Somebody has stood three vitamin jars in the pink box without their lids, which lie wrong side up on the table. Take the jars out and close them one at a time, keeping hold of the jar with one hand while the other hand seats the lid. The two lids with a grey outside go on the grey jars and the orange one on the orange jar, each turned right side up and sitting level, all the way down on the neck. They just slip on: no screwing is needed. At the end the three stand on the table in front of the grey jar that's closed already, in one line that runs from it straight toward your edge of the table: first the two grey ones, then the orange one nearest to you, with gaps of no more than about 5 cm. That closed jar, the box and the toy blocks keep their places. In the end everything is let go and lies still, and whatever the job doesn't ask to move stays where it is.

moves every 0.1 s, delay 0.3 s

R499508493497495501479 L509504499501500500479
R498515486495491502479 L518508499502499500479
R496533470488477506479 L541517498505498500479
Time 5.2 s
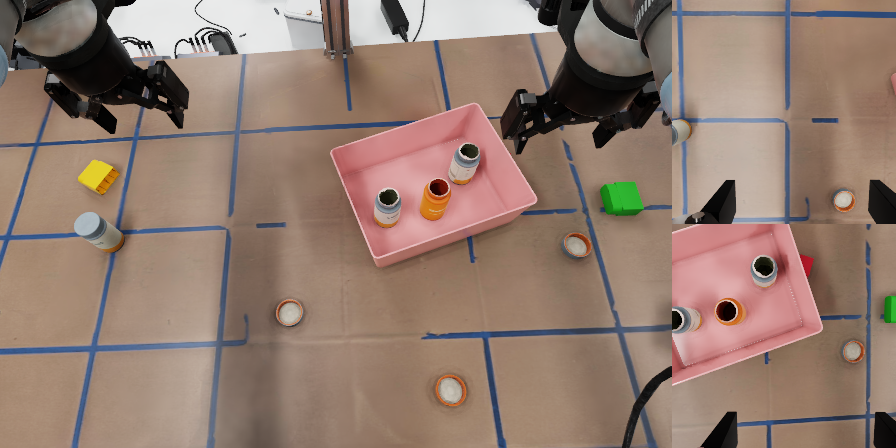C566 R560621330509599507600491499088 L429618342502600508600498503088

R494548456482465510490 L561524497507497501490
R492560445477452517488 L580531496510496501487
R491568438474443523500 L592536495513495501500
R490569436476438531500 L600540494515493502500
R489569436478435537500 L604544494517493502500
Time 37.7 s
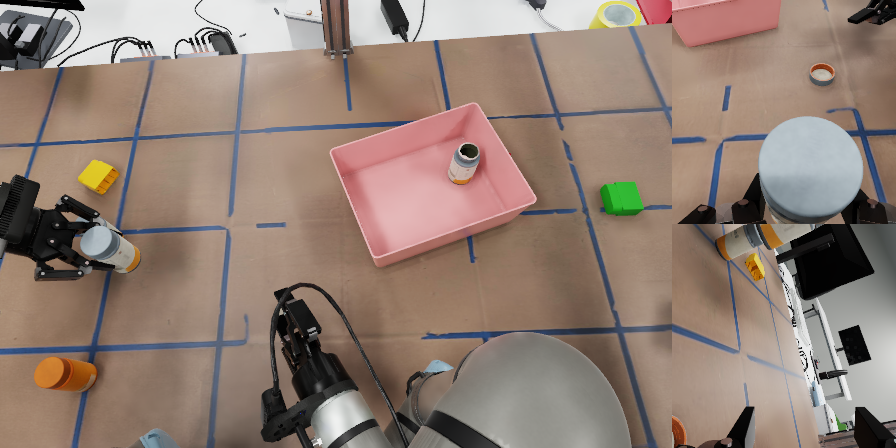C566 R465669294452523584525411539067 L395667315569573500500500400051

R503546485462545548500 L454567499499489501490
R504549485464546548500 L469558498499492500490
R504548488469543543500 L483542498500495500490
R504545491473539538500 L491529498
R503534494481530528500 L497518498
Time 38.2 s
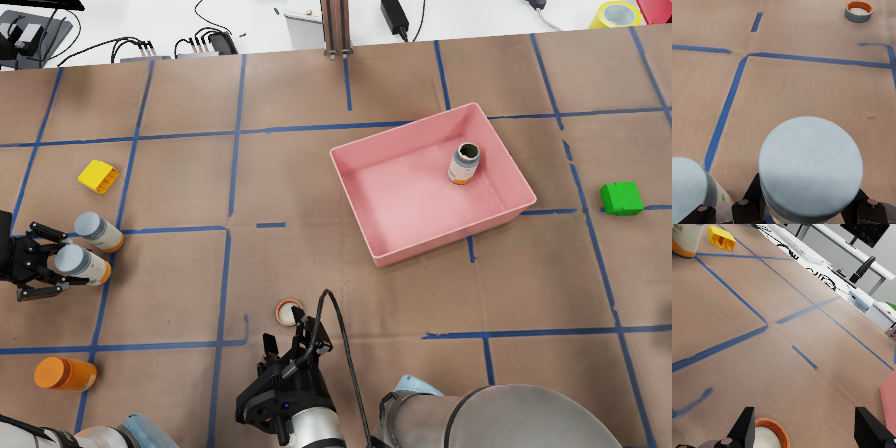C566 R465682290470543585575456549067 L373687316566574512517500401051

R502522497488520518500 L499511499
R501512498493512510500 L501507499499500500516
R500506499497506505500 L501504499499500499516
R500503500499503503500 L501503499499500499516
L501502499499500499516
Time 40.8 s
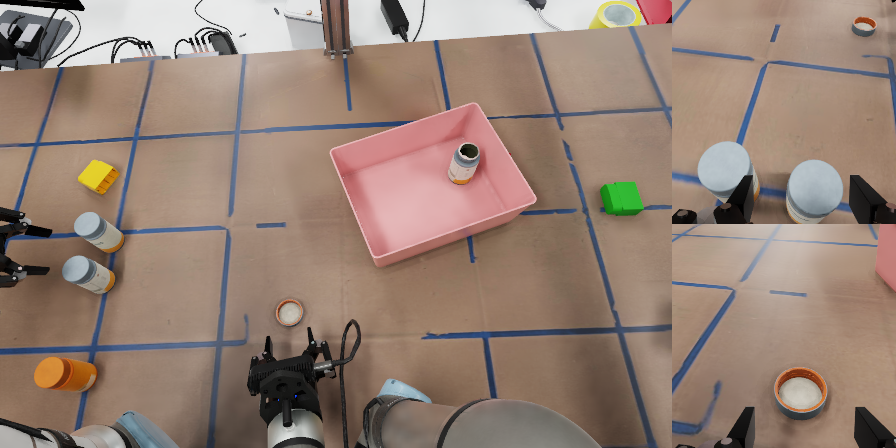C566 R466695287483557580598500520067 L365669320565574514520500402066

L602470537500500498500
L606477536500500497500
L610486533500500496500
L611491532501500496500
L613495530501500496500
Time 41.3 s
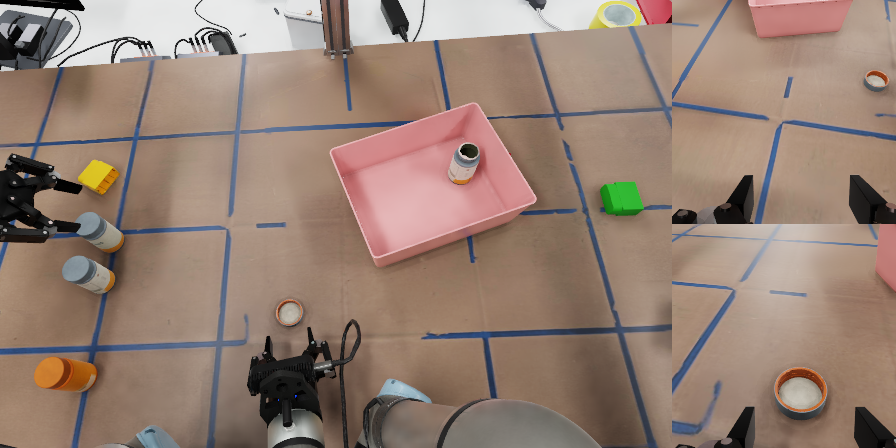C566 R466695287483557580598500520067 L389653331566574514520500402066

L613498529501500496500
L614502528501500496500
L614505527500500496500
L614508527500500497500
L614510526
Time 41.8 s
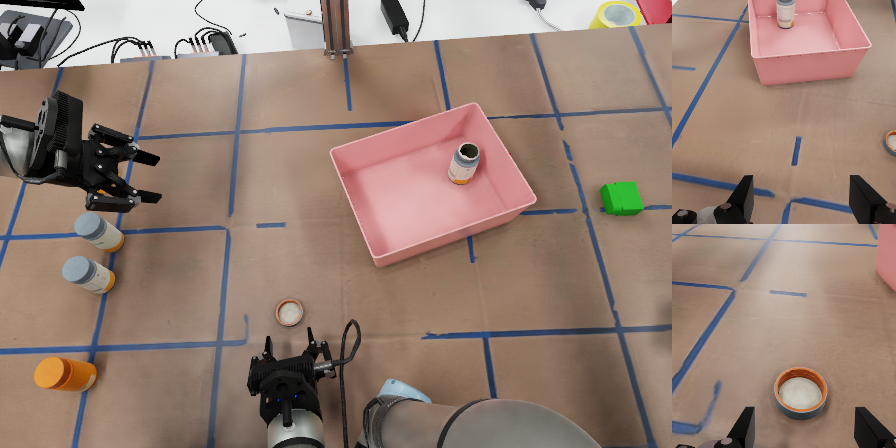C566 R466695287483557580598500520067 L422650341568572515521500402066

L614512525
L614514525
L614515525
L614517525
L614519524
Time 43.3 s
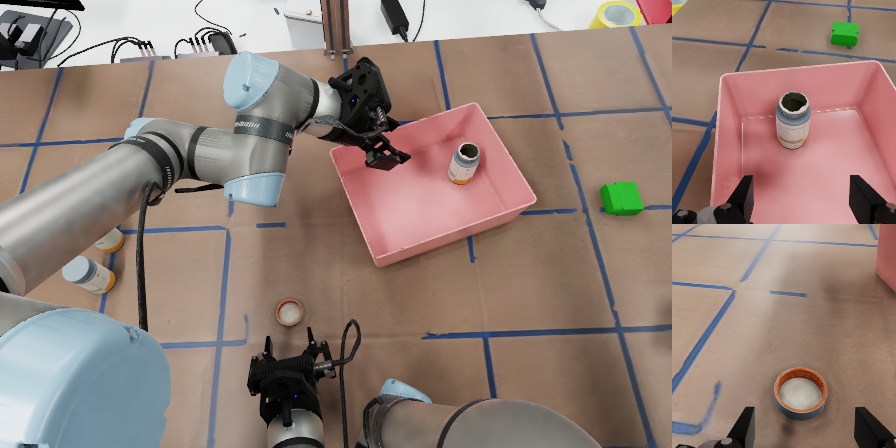C566 R466695287483557580598500520067 L522665365570570515521500402066

L528516505
L516509502
L508506501
L504504501
L502503500
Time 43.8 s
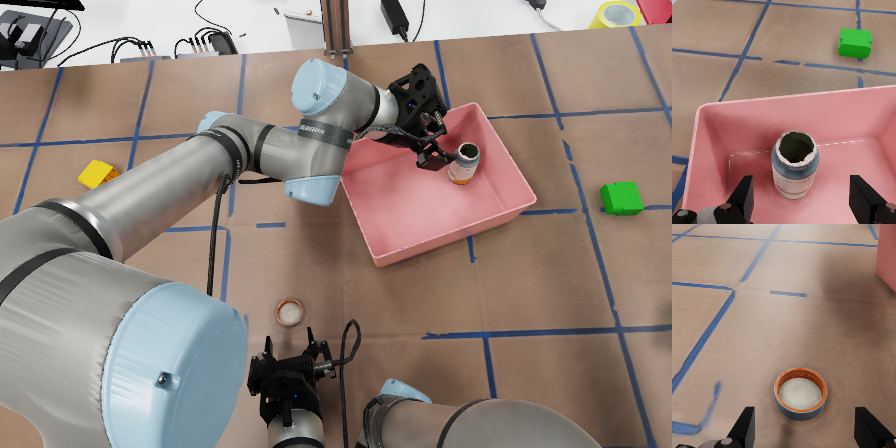C566 R466695287483557580598500520067 L541673368570570515521500402066

hold
hold
hold
hold
hold
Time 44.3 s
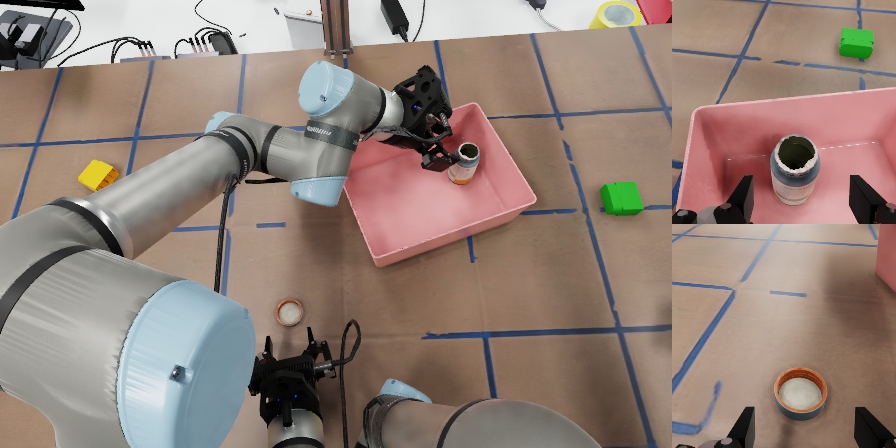C566 R466695287483557580598500520067 L543675369570570515521500402066

R499502503 L502505501
R499505506 L505510501
R497511514 L512524503
R496517521 L519537505
R495521526 L524545506
R495523528 L527551507
R495521526 L525547506
R496519523 L522541505
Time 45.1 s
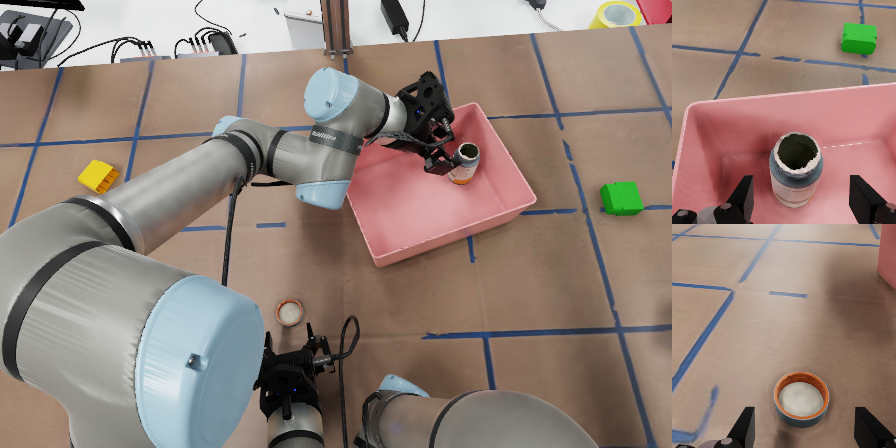C566 R466696290483557581598500520067 L545679369570570515521500402066

R497515517 L517531503
R498512512 L512522502
R499508508 L508514501
R499505504 L505508501
R500504502 L503504501
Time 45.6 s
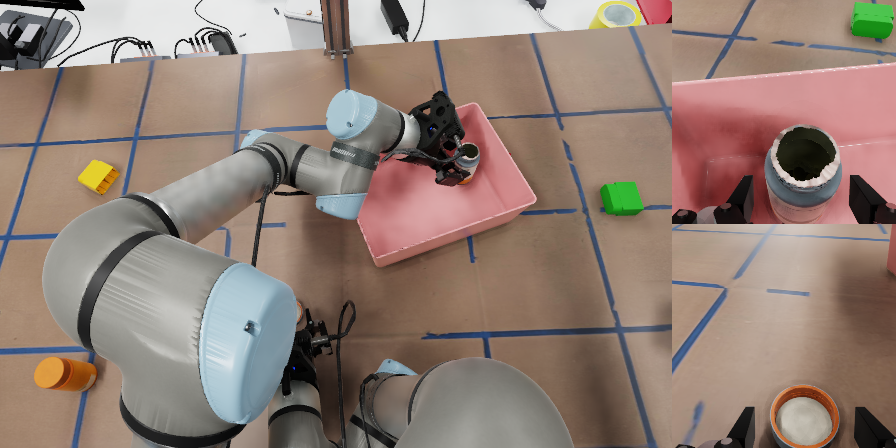C566 R464702298483557581598500520067 L552693371570570515521500402066

R500503501 L502502501
R500502500
hold
R500501500499500499460 L501500500500500500460
R500500500499500500460 L500499500500500500460
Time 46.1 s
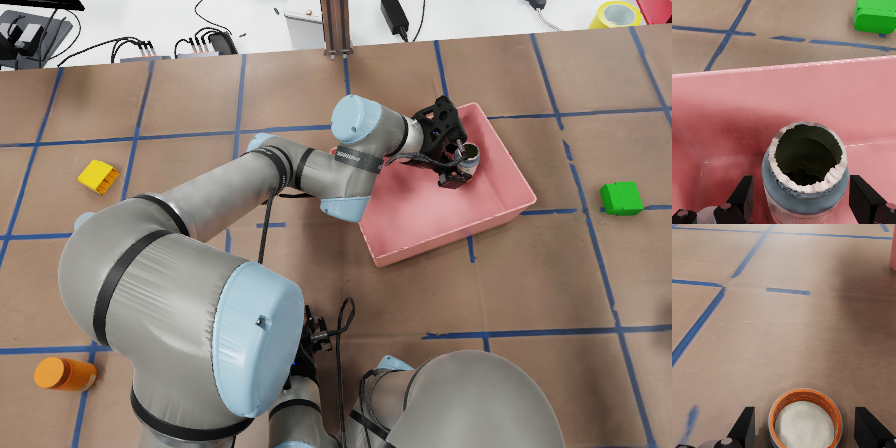C566 R464703299483557581598500520067 L553695371570570515521500402066

R500500500499500500460 L500499500500500500460
hold
R500497500500500500460 L500499500500500500460
R500498500500500500460 L500500500500500500460
R500498500501500500460 L500500500500500500460
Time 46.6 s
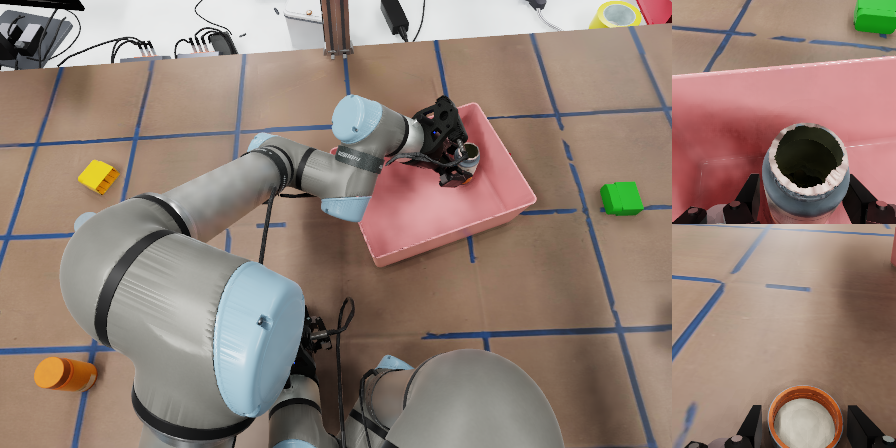C566 R464704299484558580598500520054 L553695371570570515521500402055

R500499500501500500460 L500500500500500500460
hold
hold
R500497499 L500491500
R500494499 L500483500
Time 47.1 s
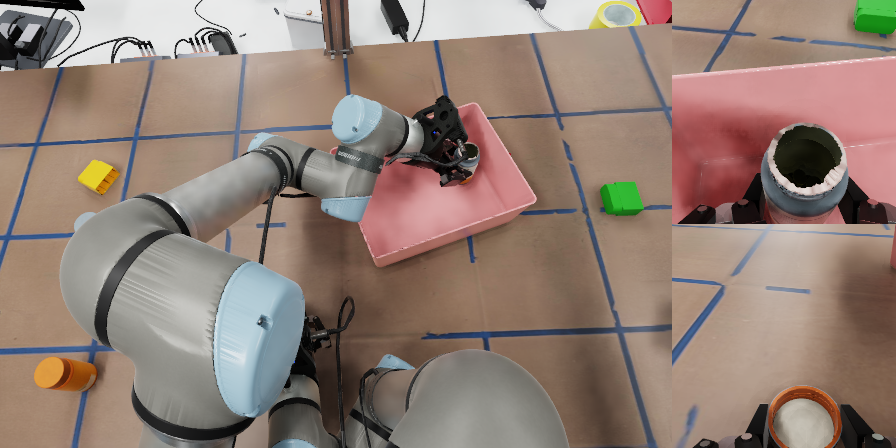C566 R464703299484557580598500520050 L553695371570570515521500402051

R500477498 L499462499
R500460498 L499442500
R500437496500502506490 L491428495500503499490
R501420494500505513490 L484420491500505499490
R501411493500510529490 L467422481501510499490
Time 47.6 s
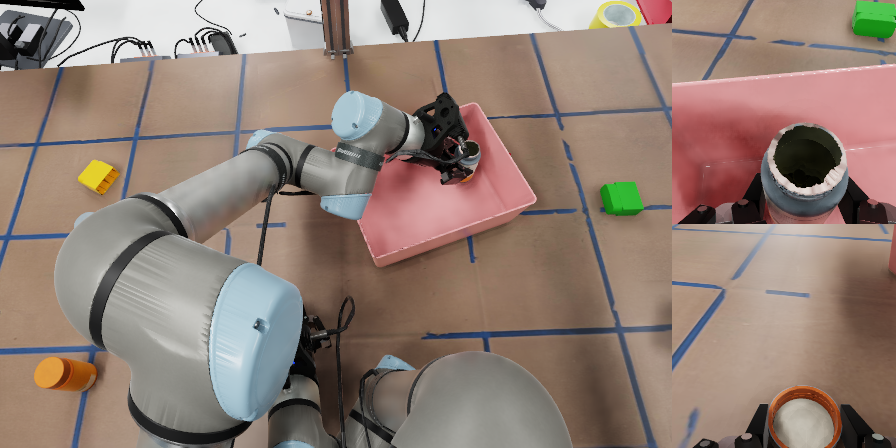C566 R464701299484557581598500520050 L553692371570570514521500402051

R501408491500514543490 L452428473500514499490
R501413491499518557490 L437438464500519498490
R501418491498520567490 L428445458500522498490
R501425492496519573490 L421452454500525498490
R501430493494518577490 L418457451500528497490
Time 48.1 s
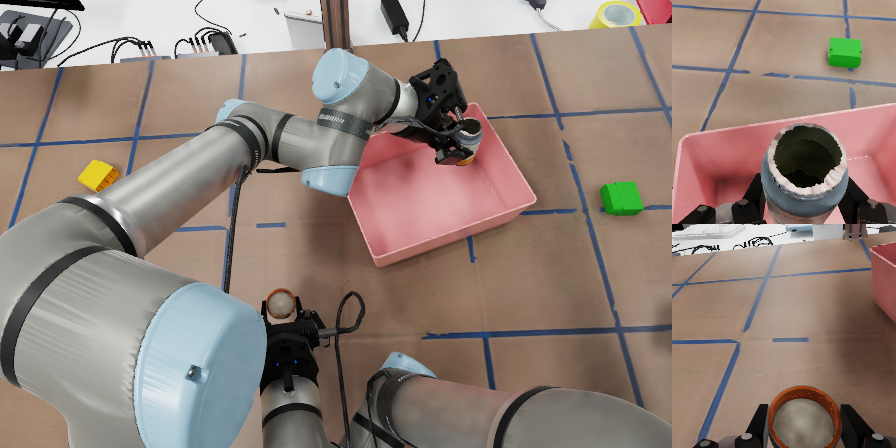C566 R464678297478553582597520513050 L547670367571569509513500401051

R501434493493515579490 L416460449500530497490
R501437493492513580490 L415463448500532497490
R501438493491509581490 L414464447500533496490
R501441492490506581490 L413465446499533496490
R502442492489501581490 L413465446499534496490
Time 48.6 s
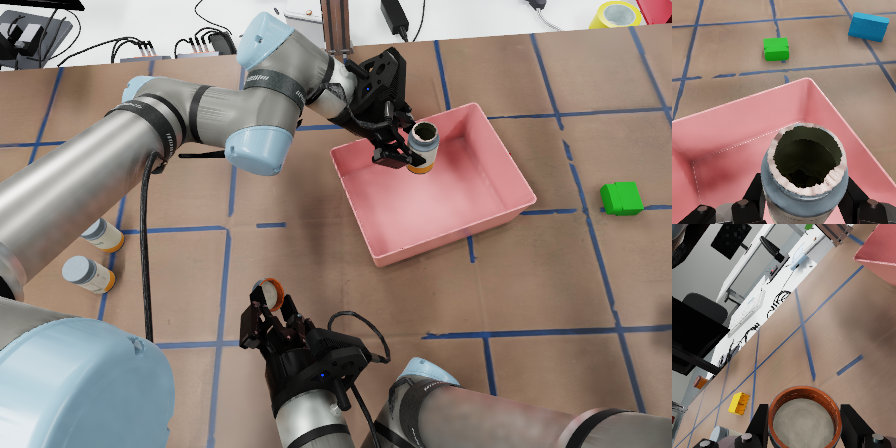C566 R464656295462533587558581495050 L524656354572569490486499401051

R502442492489498581490 L413466446499534496490
R501440491488493581490 L413467445499534497490
R501439491489490581490 L413467445499533497490
R500436490489485580490 L413468444499532497490
R500435489489482579490 L413468444498531497490
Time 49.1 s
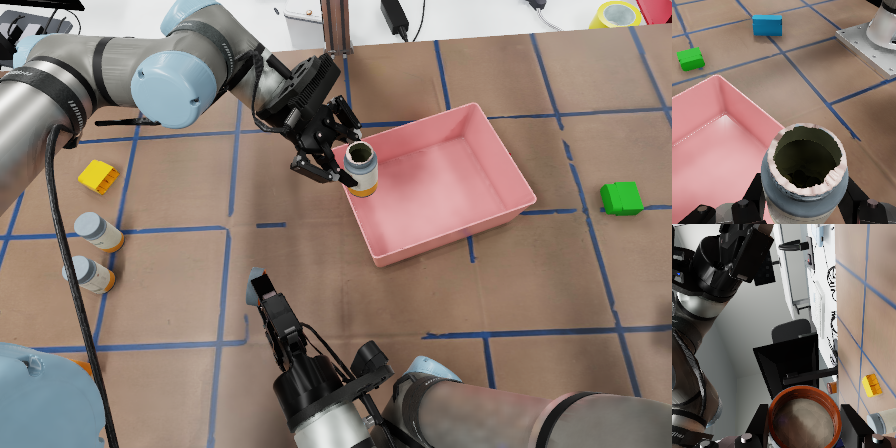C566 R464638293451503587477596483050 L498647338566566464453499412051

R494442494490478576490 L415469442498528498490
R489449500491475573490 L416470441498526498490
R482466511493477560490 L425474443499522498490
R478480521495480548490 L434477446499519498490
R480490522497486532490 L452484458499513499490
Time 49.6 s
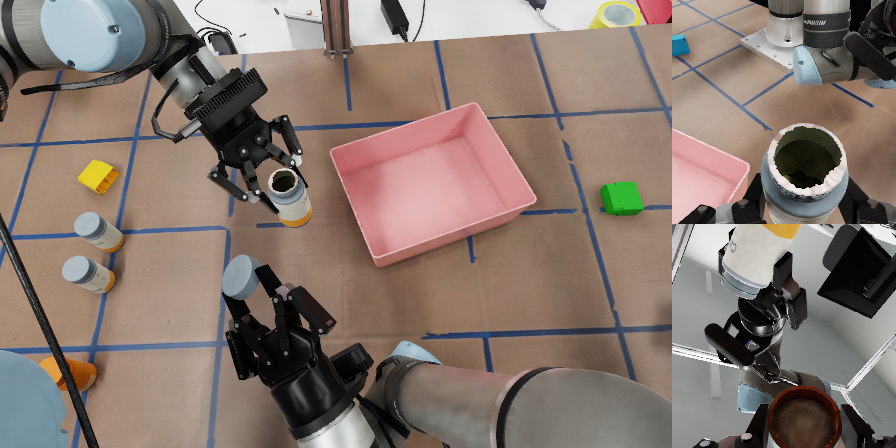C566 R464619290450470581418545466050 L472638321552564444427499432051

R483496521499492519490 L467489469499509499490
R489499515499495510490 L481493481500505500490
R493500510500498505490 L489496489
R496500506 L494498494
R498500504 L497499497
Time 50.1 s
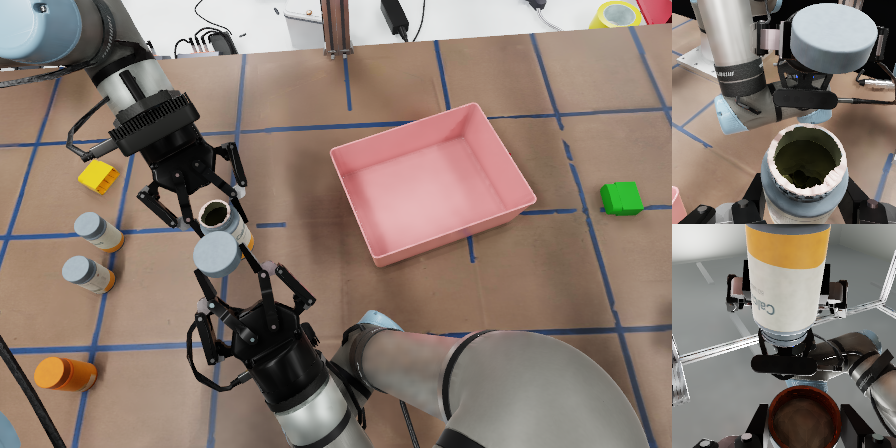C566 R459612295454451574414503449049 L454631307542563435416500446051

R499500503 L498500499
R499500502 L499500499
hold
hold
hold
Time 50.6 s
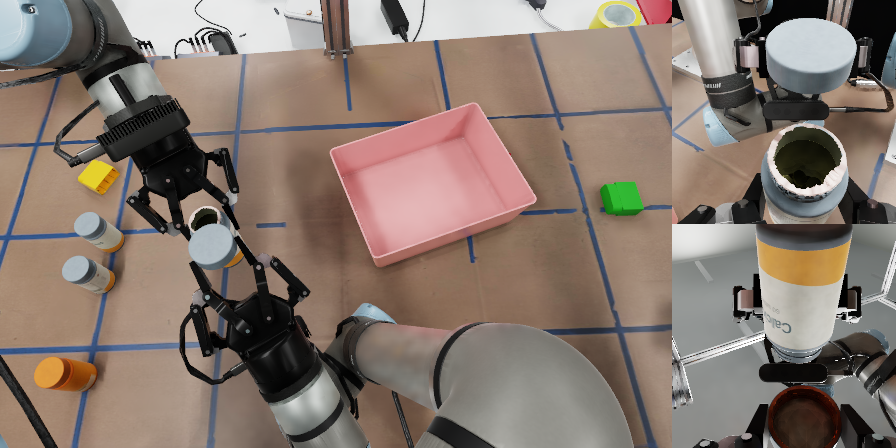C566 R457612296455450574415500448049 L452631305541563434415500447051

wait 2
R499501503
R497502507
R492505516
R488507524
R485508529
R484509531
R486508527
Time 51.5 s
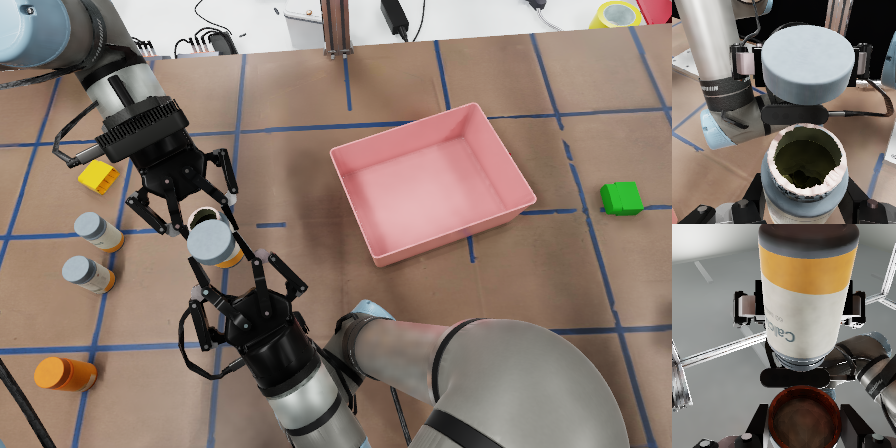C566 R456612298455450574415500448049 L452631305541563434415500447051

R488507522
R492506515
R495506509
R498507504
R499509502
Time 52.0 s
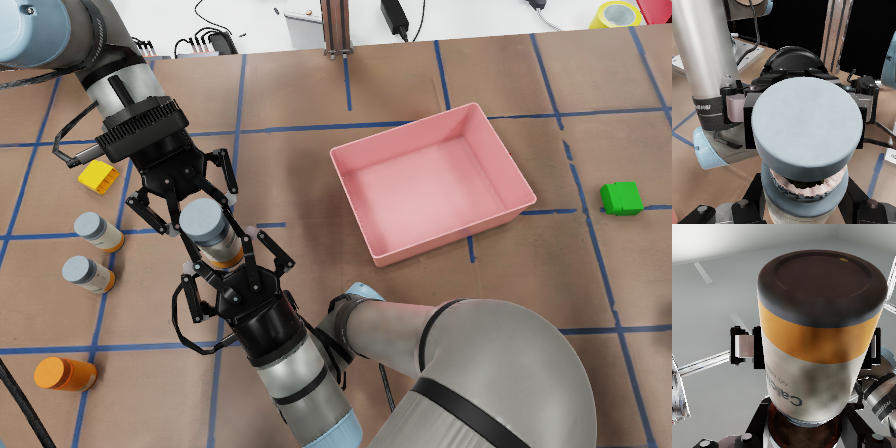C566 R452615307455450574415500448050 L452631305541563434415500447051

R500509500
R501508499
R501506499
R501504500
R501503500
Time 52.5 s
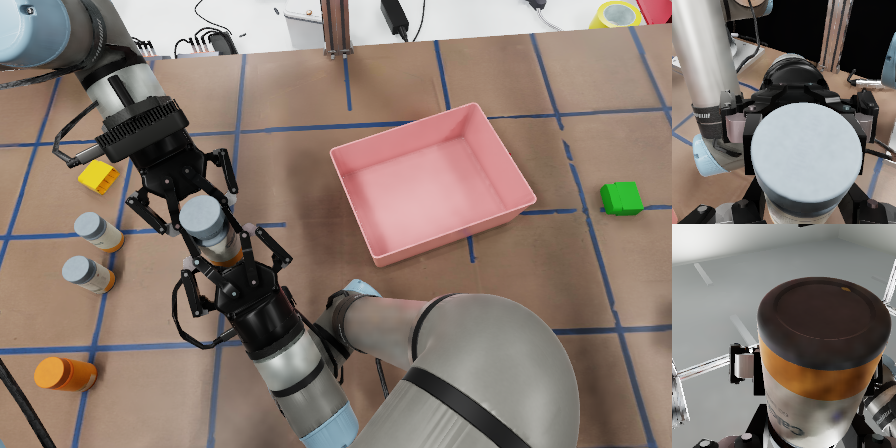C566 R451617308455450574415500448049 L452631305541563434415500447051

R501502500
hold
hold
R501501500500500500518
R501502500500500500518
R501502500500500500518
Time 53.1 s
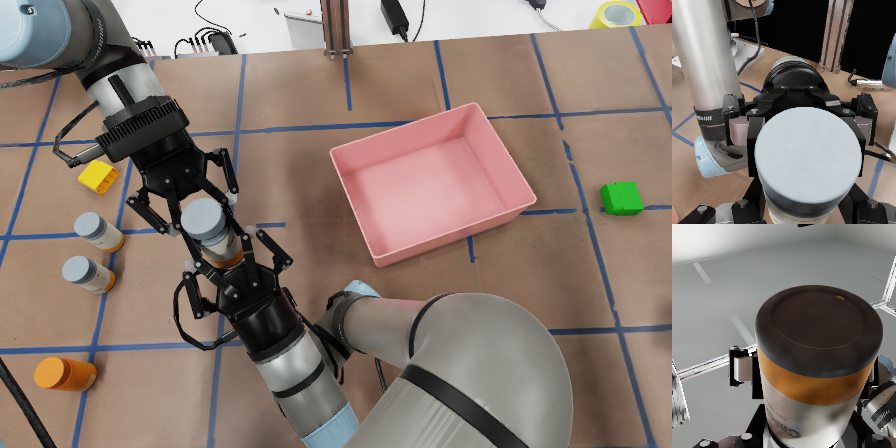C566 R451618308455450574415500447050 L452631305541563434415500447051

R501502501499500500518
R502502498499500500518
R504502495 L500500501
R510501485 L495501506
R515500475 L491501510
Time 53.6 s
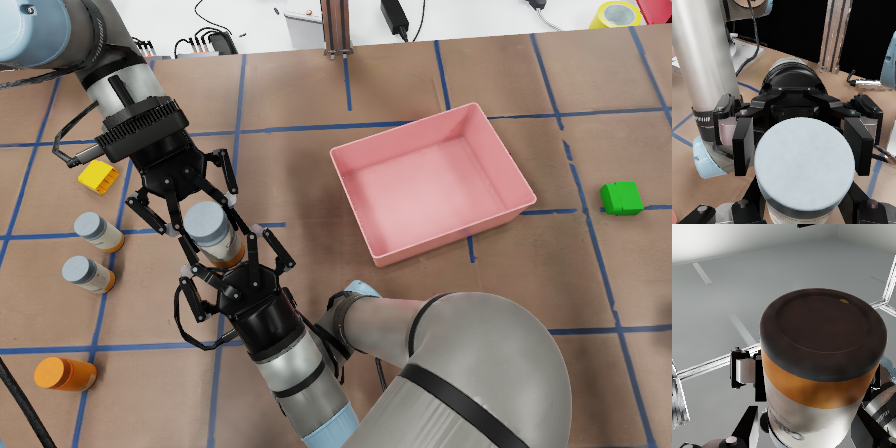C566 R451618308455450574415500447065 L452631305541563434415500447051

R520499466 L474508513500496500490
R523498461 L458514515500492500490
R520498466 L438524510501486500490
R516498472 L423533503501481500490
R511498481 L413540494502476501490
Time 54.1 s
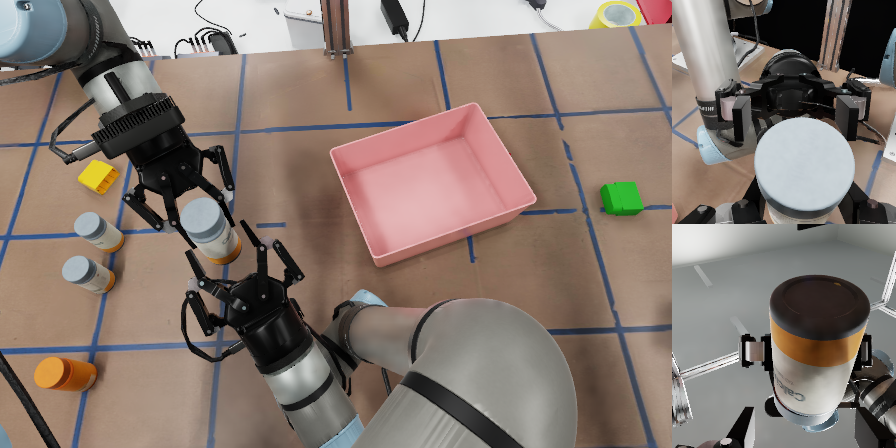C566 R454619303454451574415500447067 L450631307541563434415500447051

R506498488 L408544487502472502490
R504498493 L407548482502468502490
R502497496 L407551479502465502490
R501497498 L409554477502464502490
R501497498 L410557476502463502490
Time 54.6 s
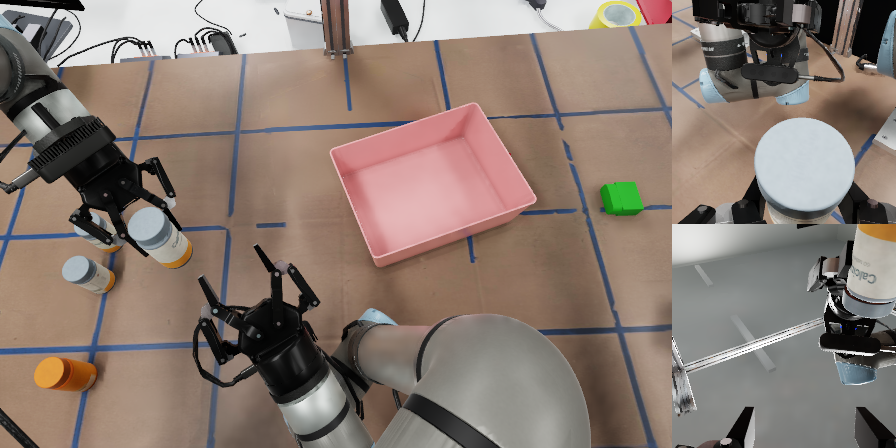C566 R459620296454451574415500447067 L427641308553564445428500431051

R500498499 L413560475501463503490
L415563475501463503490
L419568475501464503490
L422572475501466503490
L431577478501469502490
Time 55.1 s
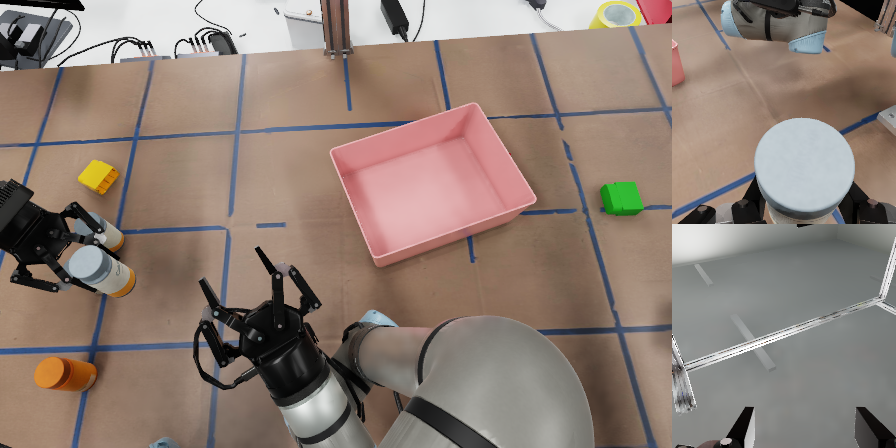C566 R459619295454450574415500447067 L399657301568567469458500409051

L440581480500472502490
L456575485500478501490
L469568489500483501490
L482550492500489501490
L490535495500494500490
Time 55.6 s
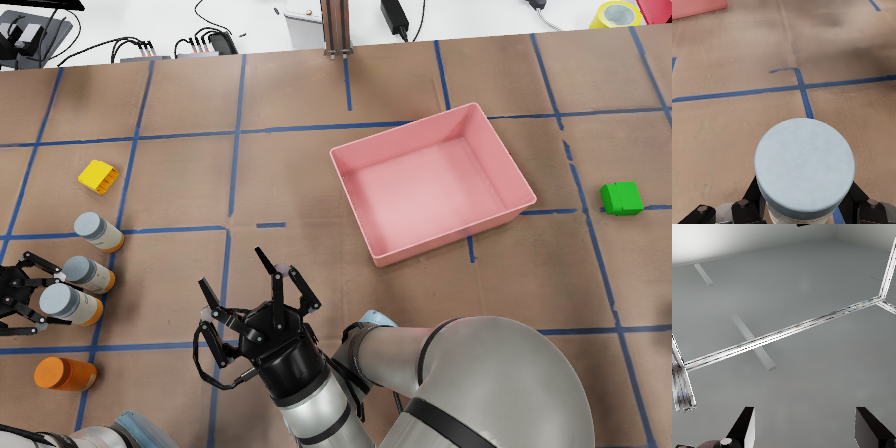C566 R459619295454450574415500447067 L377679295572569494491500400051

L495521497500497500490
L498512499
L500507499500499500516
L501504499500499500516
L501503499500499500516
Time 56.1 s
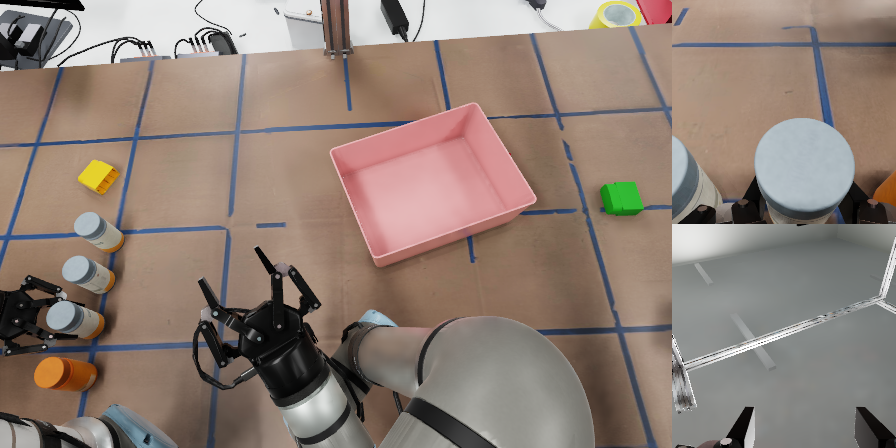C566 R459619295455450574415499447067 L370694292572570502502500400051

L501502500500500500516
L501501500500500499516
hold
hold
hold
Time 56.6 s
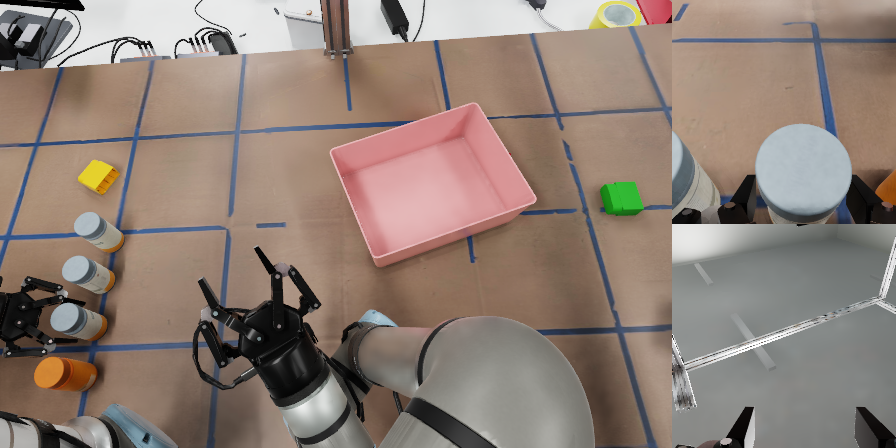C566 R459619295455450574415500447067 L370695292572570502503500400065

hold
hold
hold
L496492500
L493485500
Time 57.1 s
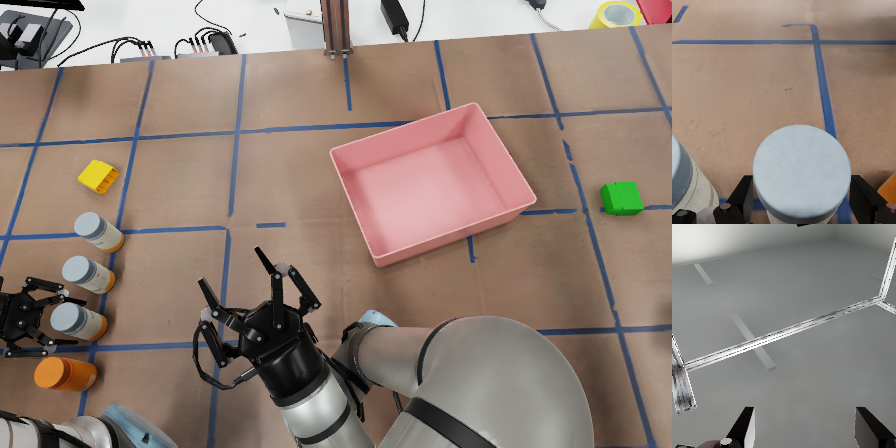C566 R459619295454450574415500447067 L371695292573569502503500400067

L484466499
L476448499
L467431499
L460419498
L461422498
L464429498
L475448498
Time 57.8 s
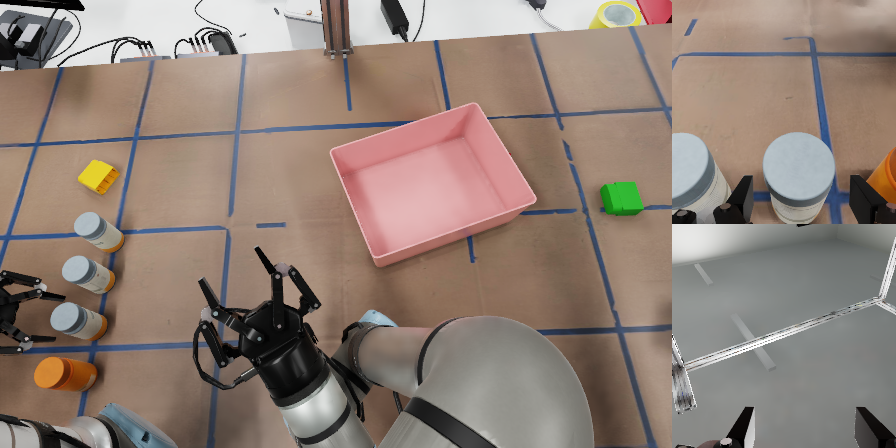C566 R459619295454450574415500447067 L365684292573569502503500400067

L483465498
L491480499
L495489499
L498495499
L499497499
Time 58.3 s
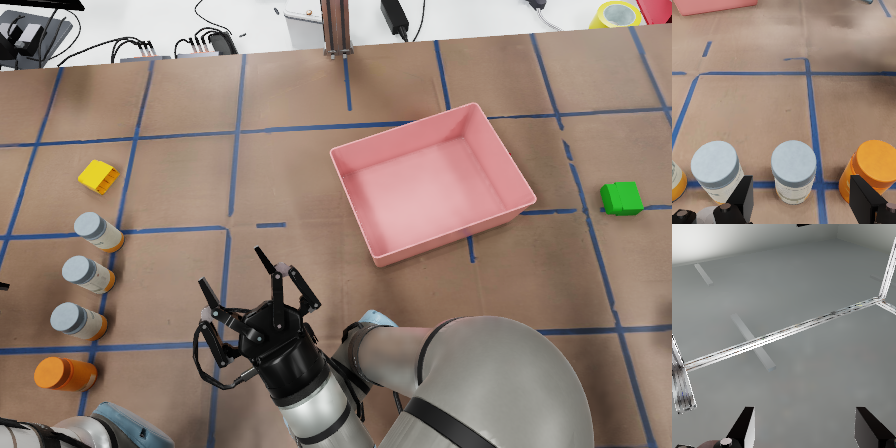C566 R459619295454450574415500447067 L356666292573569502503500400067

hold
hold
hold
hold
hold
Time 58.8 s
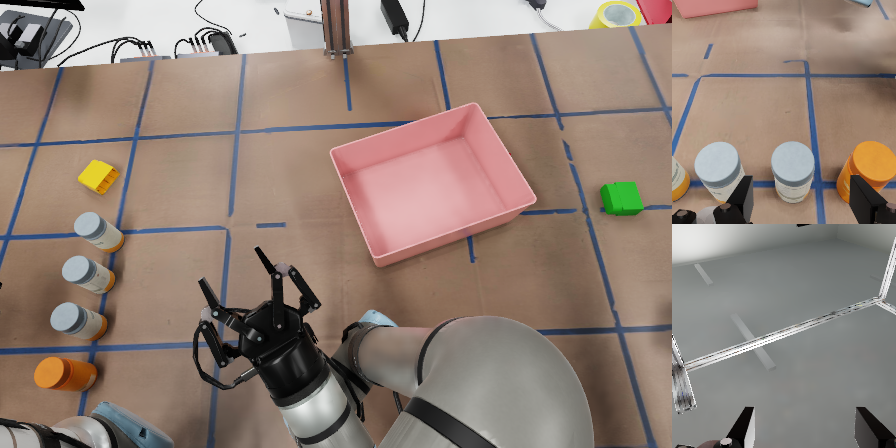C566 R459619295454450574415500447067 L355664292573569502503500400067

hold
hold
hold
hold
hold
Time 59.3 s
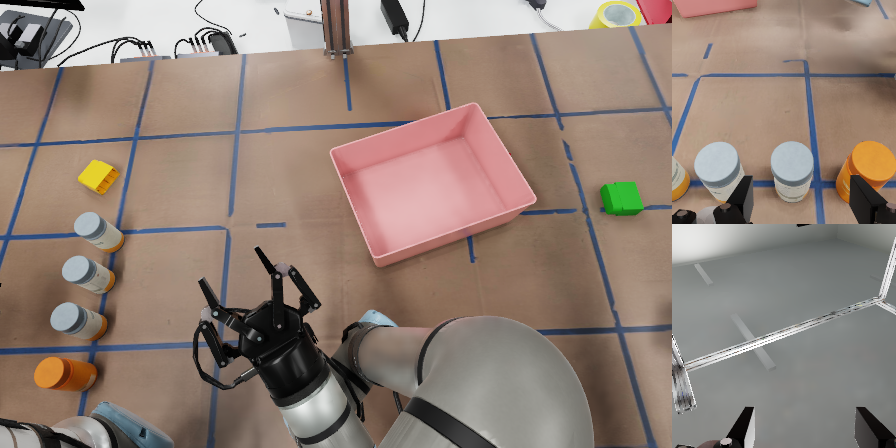C566 R459619295454450574415500447067 L355663292572569502503500400067

hold
hold
hold
hold
hold
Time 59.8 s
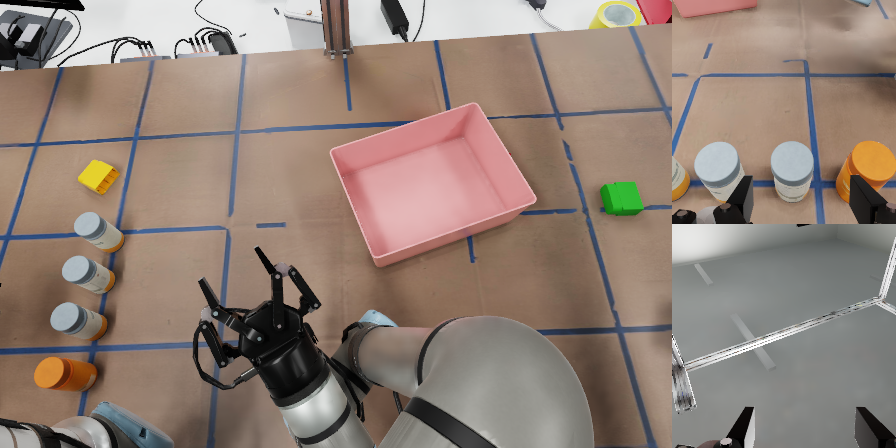C566 R459619295454450574415500447067 L355663292572569502503500400067

done
